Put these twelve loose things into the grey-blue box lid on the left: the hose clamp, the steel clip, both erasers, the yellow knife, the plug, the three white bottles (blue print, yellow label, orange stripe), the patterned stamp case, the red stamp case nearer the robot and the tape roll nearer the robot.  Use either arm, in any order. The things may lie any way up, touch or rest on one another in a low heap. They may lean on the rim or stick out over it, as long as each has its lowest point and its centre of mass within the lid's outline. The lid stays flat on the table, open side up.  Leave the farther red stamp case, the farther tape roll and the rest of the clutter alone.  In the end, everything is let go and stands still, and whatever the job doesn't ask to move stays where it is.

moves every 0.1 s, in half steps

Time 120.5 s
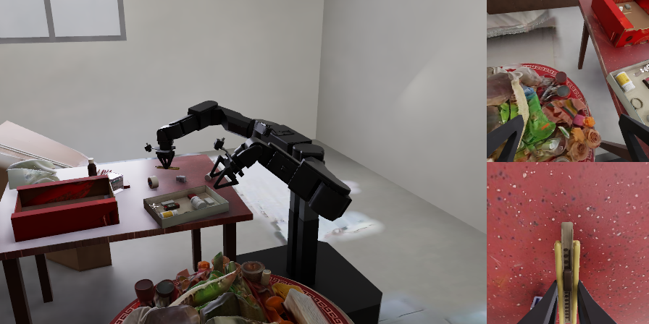C521 R407691737500600499521501598019e458625786 L476642577423561484480500598099e573634545

R498488495
R497490497
R497490497
R497492497
R498494499
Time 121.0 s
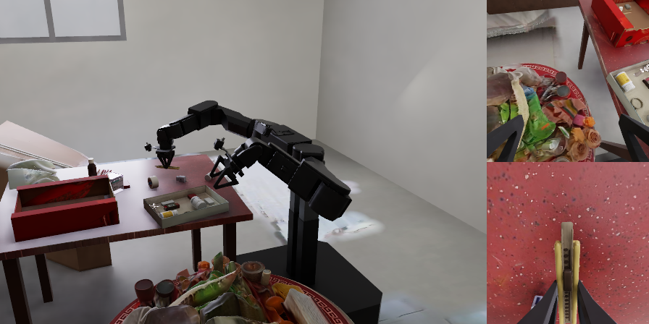C521 R407691737499600499520501598019e458625786 L476642577423561484480500598099e573634545

R501496498
hold
hold
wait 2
R502480490
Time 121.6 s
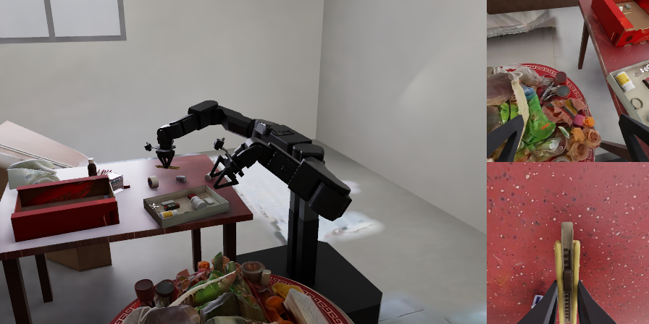C521 R407690737499600499520501598019e458625786 L476642577423561484480500598099e573634545

R503462482501498498490
R506456457500492500490
R510464442499490502490
R519480430500486500490e482466459
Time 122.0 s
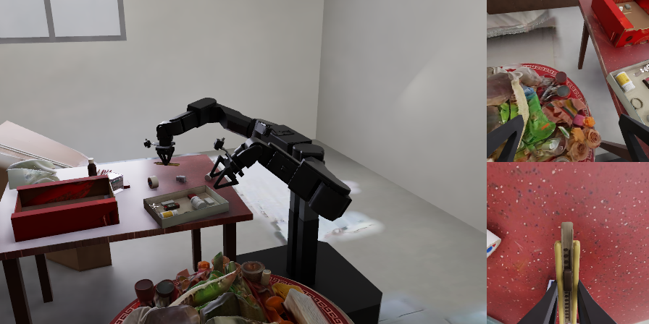C521 R409684729500600500517500599019e456620781 L476642577423561484480500598099e573634545

R521484424498486499490e479468455
R520486428502484501490
R521496429501482498490
R523498425499482497490
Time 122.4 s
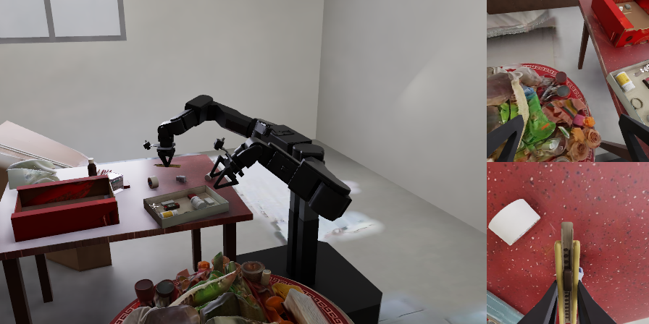C521 R412681717499600501508500600019e453616773 L476642577423561484480500598099e573634545

R524502423499482497490
R526508424500480496490
R527510427500482496490
R525506426498482495490
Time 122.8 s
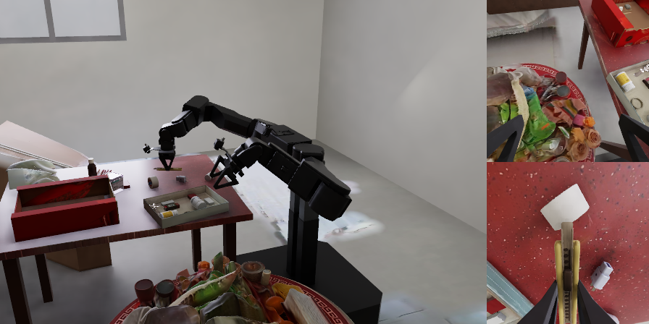C521 R415680703498600501496499600019e448614764 L476642577423561484480500598099e573634545

R526506424498482495490
R526508424500482496490
R526508424500482496490
R523508425500484496490
